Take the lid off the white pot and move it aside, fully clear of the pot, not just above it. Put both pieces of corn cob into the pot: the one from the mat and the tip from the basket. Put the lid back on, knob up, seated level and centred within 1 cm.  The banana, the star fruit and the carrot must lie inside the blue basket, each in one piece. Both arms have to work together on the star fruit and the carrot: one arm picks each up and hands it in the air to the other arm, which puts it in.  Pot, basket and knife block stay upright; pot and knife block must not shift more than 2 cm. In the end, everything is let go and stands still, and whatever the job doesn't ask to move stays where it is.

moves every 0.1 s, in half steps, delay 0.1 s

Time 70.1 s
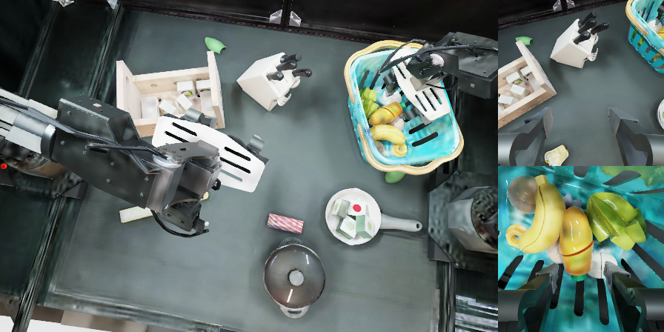C576 R581667325510599510459495591048 L497620293528581551589499454063

hold
R502484498
R502466498
R502430498
R502404498
R506390489
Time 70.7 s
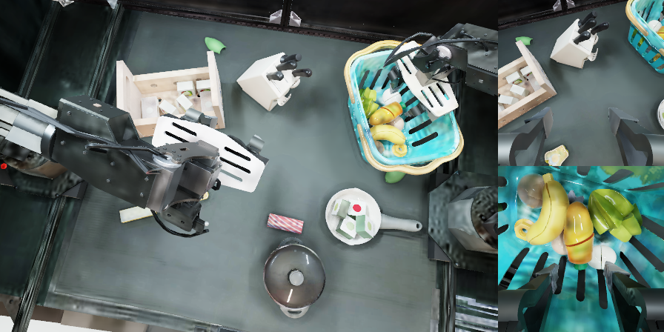C576 R582658324511599509459496591048 L497620293528581551589499454063

R509388480
R509402480
R509416480
R508440487
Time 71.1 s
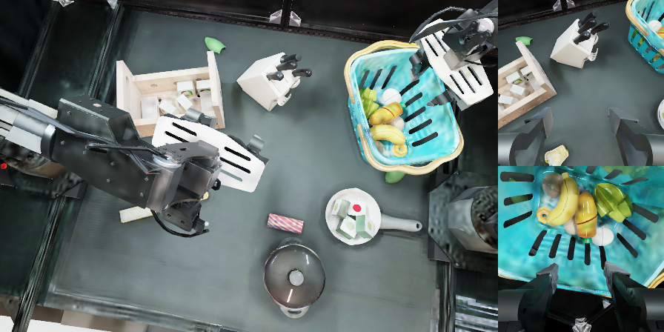C576 R584641321511599509459496591048 L497620293528581551589499454063

R505456491
R501476494
R500488498
R498494500
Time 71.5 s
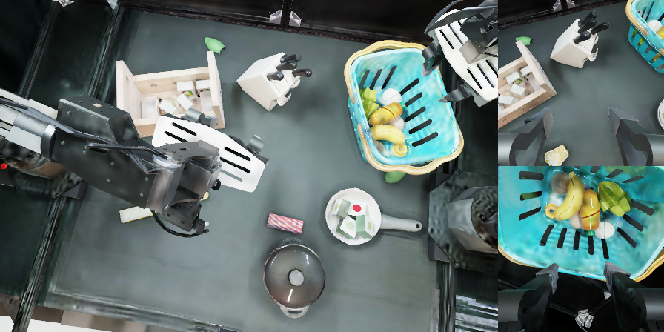C576 R585636320511599509459496591048 L497620293528581551589499454063

R498494500
R498494500
R498494500
R498494500
